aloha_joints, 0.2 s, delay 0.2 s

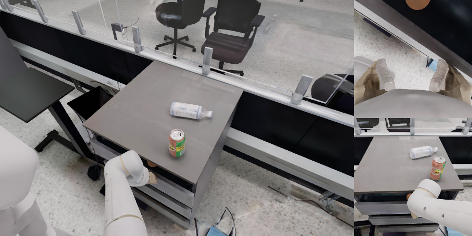R joints -17 4 61 118 -21 53 22, 380 -72 -138, 26 -3 -97, 54 -83 17, 84. Camera 127 -383 735, 57 33 -75, 50 -87 0
[-0.289, 0.074, 1.069, 2.064, -0.362, 0.933, 0.379, 0.47]

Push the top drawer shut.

[-0.275, 0.092, 1.057, 2.053, -0.393, 0.927, 0.392, 0.48]
